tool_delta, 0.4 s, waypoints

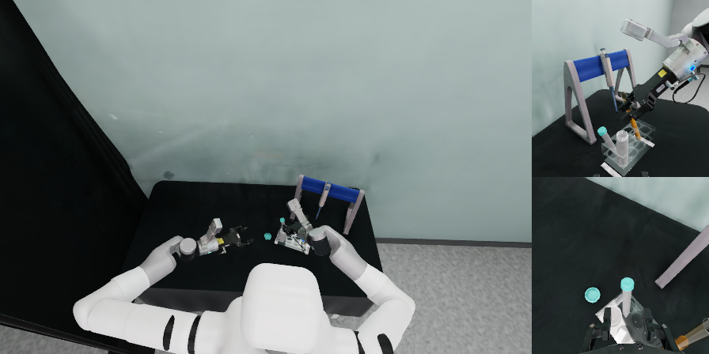R 118 1036 567, -34 69 64, 87 -3 49, 38. L -67 1016 507, 87 27 41, 43 0 -90, 50. Camera 1215, 1 78 63, 100 -1 0

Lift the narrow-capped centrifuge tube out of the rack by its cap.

R510501508498497500498 L501501500500500500501
